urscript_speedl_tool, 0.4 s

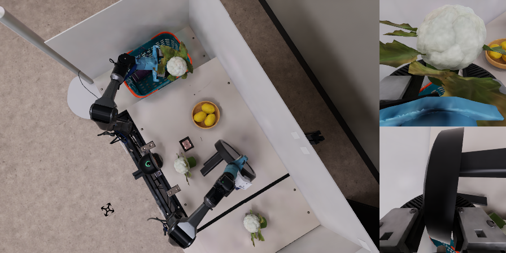R 232 1249 -36, 39 85 35, -59 53 -61, 35. L -73 1219 427, 89 43 11, -2 30 -95, 58. Camera 1597, 0 99 10, 100 0 0

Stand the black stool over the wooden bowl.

speedl(in_tool([0.001, -0.001, 0.000, 0.00, 0.00, 0.00]), a=5) # right
rq_move(255) # right
speedl(in_tool([0.000, 0.000, 0.000, 0.00, 0.00, 0.00]), a=5) # left
rq_move(208) # left
